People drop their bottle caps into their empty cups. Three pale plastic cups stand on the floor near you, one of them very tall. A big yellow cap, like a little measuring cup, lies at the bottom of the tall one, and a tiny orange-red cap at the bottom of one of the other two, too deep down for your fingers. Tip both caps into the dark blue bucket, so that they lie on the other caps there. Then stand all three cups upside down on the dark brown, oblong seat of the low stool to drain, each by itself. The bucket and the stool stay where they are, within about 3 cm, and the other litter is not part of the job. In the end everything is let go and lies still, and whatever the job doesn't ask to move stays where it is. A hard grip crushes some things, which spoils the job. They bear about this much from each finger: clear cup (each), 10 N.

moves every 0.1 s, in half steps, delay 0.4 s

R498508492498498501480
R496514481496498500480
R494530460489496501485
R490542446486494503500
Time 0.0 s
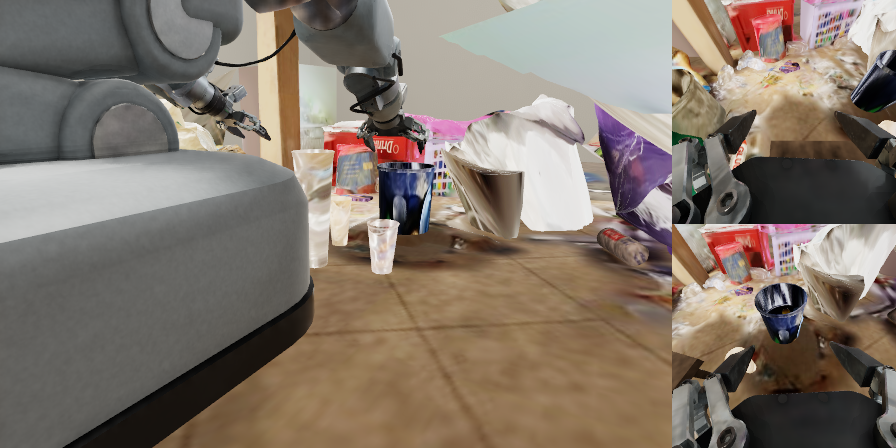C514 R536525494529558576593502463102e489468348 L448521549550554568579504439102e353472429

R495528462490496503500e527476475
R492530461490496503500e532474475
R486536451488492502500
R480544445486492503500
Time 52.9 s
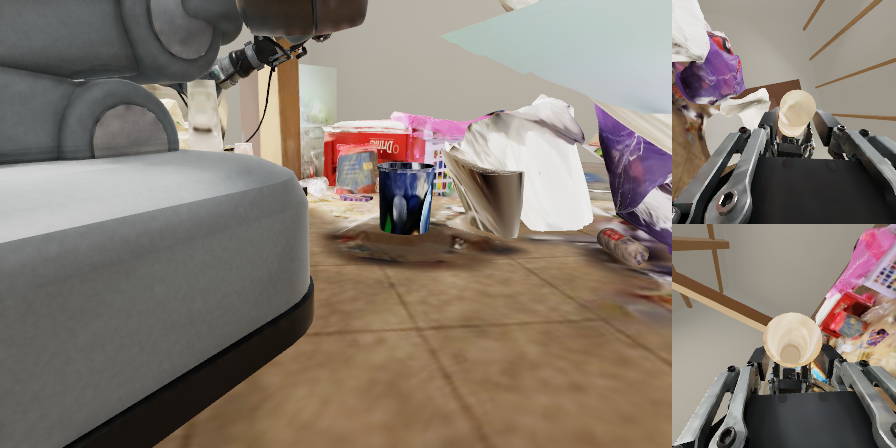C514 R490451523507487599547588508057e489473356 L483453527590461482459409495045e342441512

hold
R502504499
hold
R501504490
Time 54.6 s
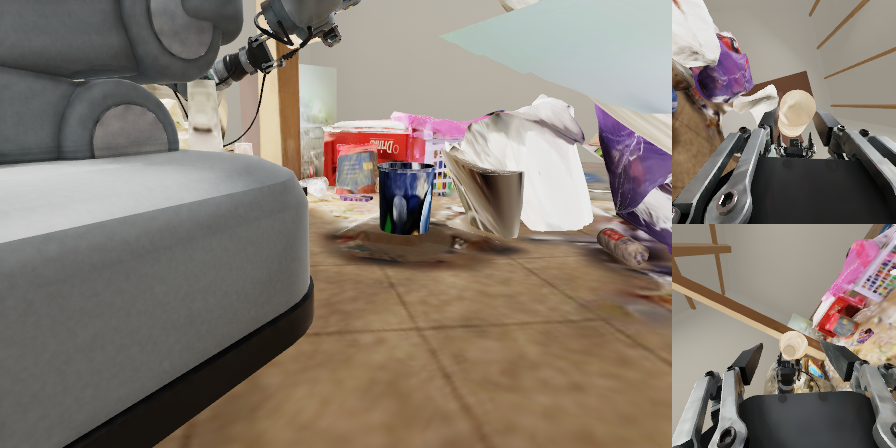C514 R494453503508487599547588508082e493456336 L478458531591467475463408486045e342438513

L492526486536508514500
R500496500 L492526486536508514500
L490524487535506513500
L491524484535508513500
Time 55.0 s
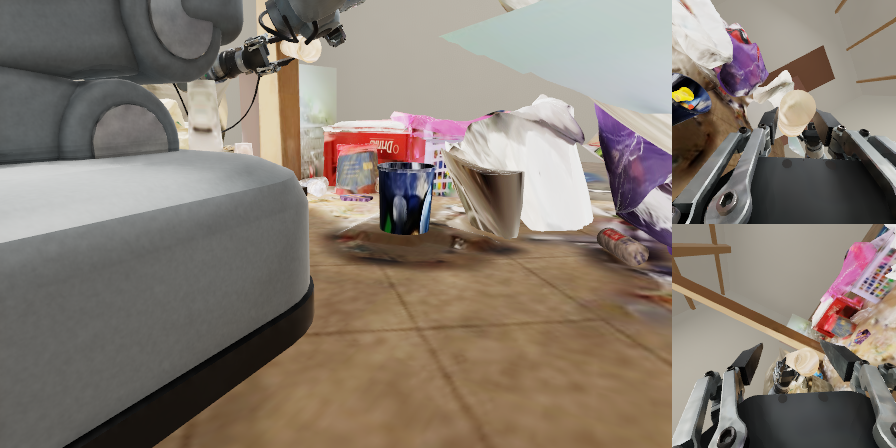C514 R496454500508487599547588508082e495453334 L475465529592487464472412462045e339432515

L492526482536508514500
L492524486536508514500
L491524484535508513500
L493530483535508513500
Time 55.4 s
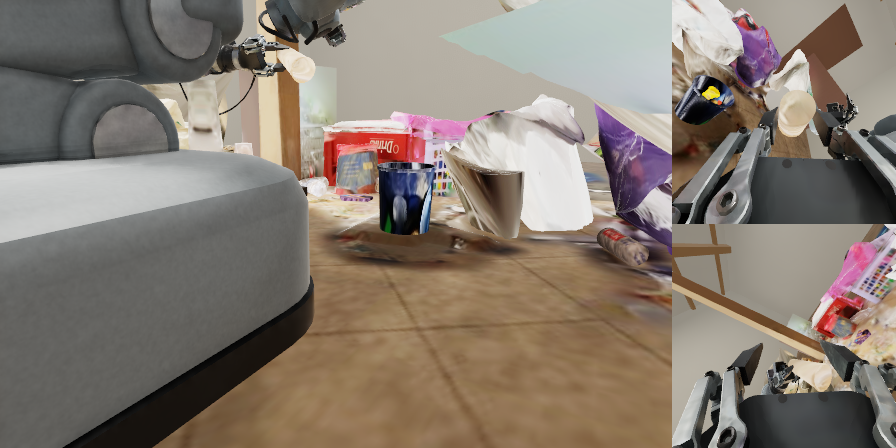C514 R496453500508487599547588508082e495453334 L473471526591507458479422441045e337427515

L492538482536508514500
L489548481536508514500
L488554479535508513500
L486564480535508513500
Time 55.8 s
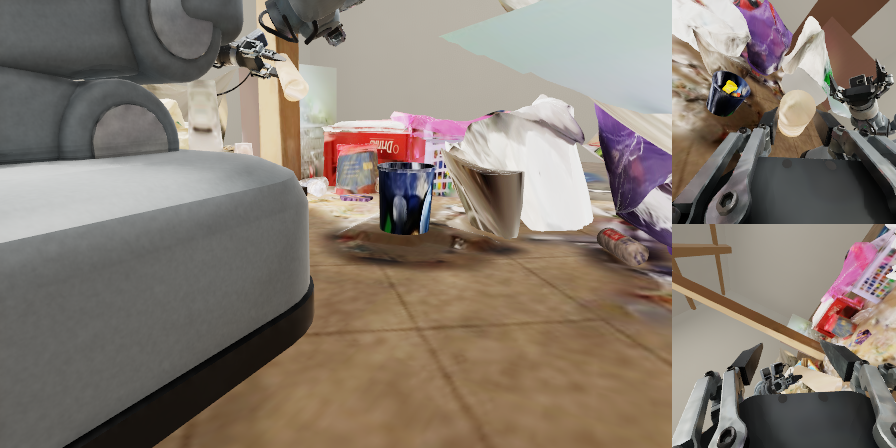C514 R496453500508487599547588508082e495453334 L471478524587527458483437424045e334423515

L486566480535508513500
L493540483518504508500
L491540480518506508500
L487560485529506511500
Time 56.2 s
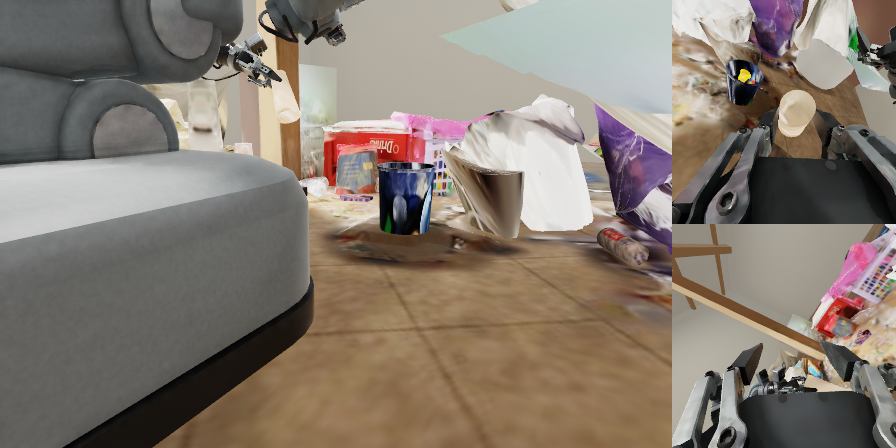C514 R496453500508487599547588508082e495453334 L468489522581547464484457411045e333420514

L492542482518504508500
L494538481516504507500
L491544489521506509500
L491544480519506510500
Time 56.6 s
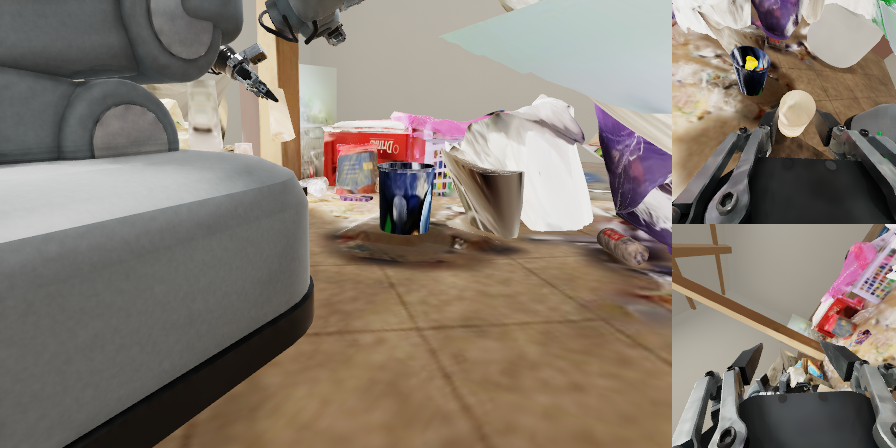C514 R496453500508487599547588508082e495453334 L466500520575559471484474405045e332420514

L498524485512504505500e499514494
L498520485508504502500e499514494
L499520489509502504500
L498520492509502504500
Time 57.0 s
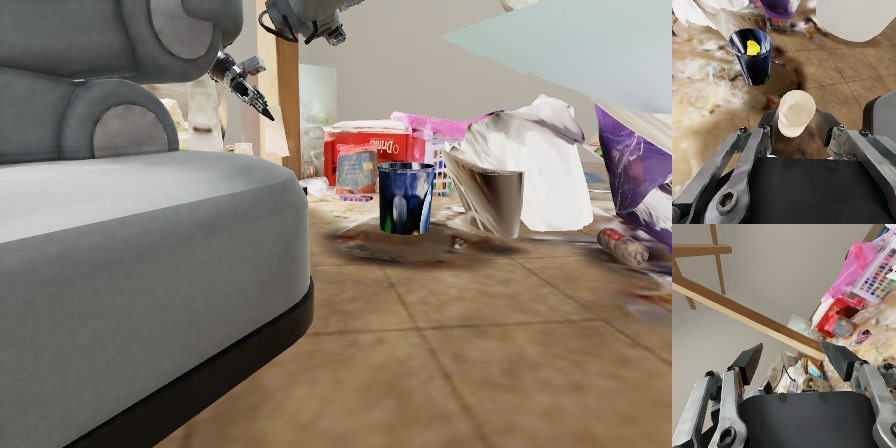C514 R496453500508487599547588508082e495453334 L464509519570568478482488402045e332420514

L499518489508504502500
L498518492506502503500
L501512490
L501510490505502502500
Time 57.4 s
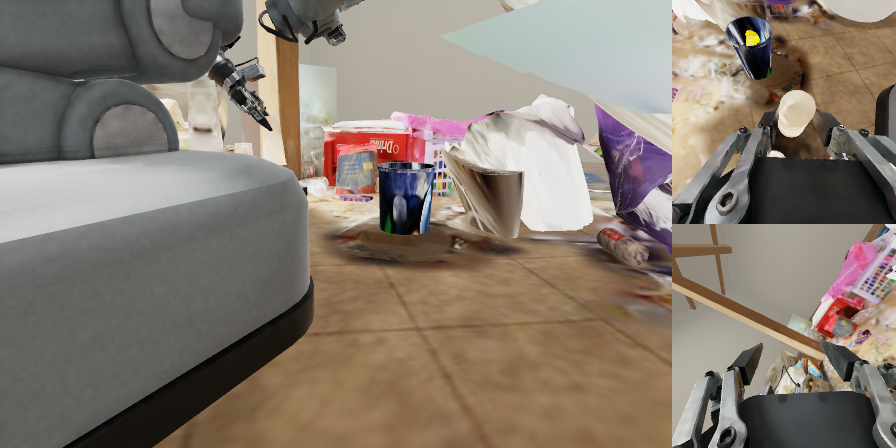C514 R496453500508487599547588508082e495453334 L463513518567572483481495402045e332422513

L498514492508502502500
L499514489505502502500
L500508491
L502502495
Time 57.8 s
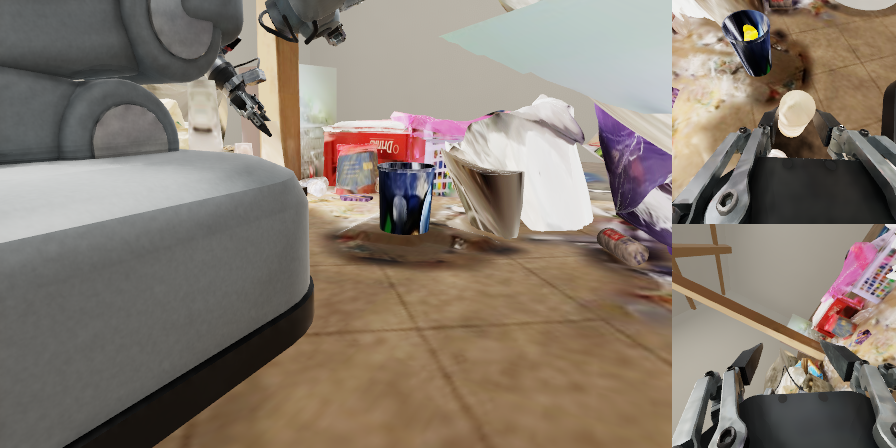C514 R496453500508487599547588508082e495453334 L462516517566574485480499402045e332423513

L503500496
L503500496
L503500496
L503500496
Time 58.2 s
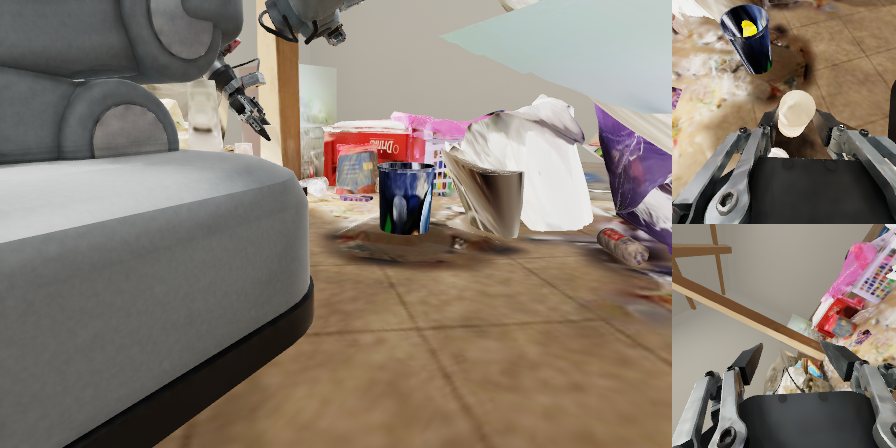C514 R496453500508487599547588508082e495453334 L462518516565575487479502402045e332423513

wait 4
L500504500
L500508500
L498516501
L497524499
L497528499
L497528499
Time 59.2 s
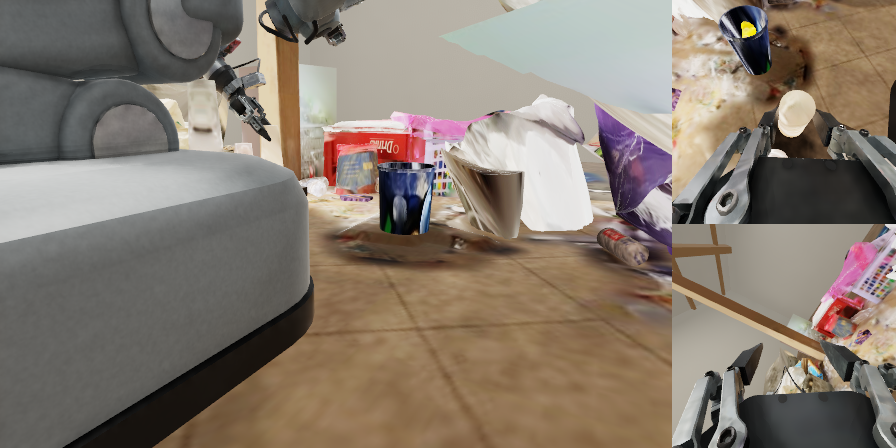C514 R496453500508487599547588508082e495453334 L462518516565575487479502402045e333424513

L497522502
L497518502
L497512502
L498508501
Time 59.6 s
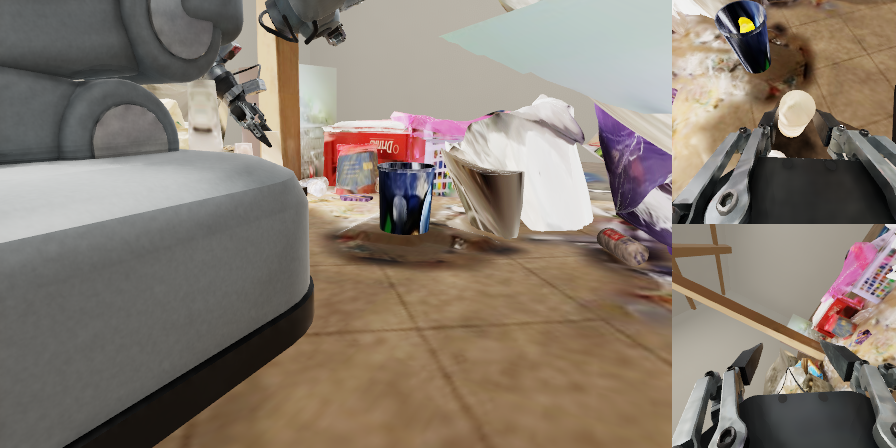C514 R496453500508487599547588508082e495453334 L462522515565575487478502402045e333425513

L498506501500500500520
L498504501500500500520
L497504502501500502516
L498502501501500502505
